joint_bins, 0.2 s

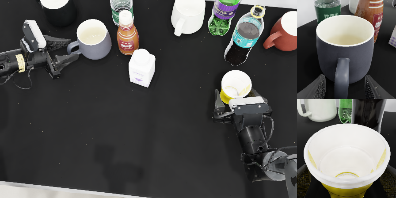R joints 11 103 -17 1 -62 -1, 359 -230 53, 92 20 -33, 20 -98 -1, 81. L joints 11 117 -62 89 -58 -45, 448 214 59, 51 -76 -41, -82 -57 3, 46. Camera 21 -33 887, 34 3 -94, 8 -100 0

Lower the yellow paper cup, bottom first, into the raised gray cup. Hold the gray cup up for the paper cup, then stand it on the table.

128 129 128 128 127 128 205 128 128 128 128 128 128 114
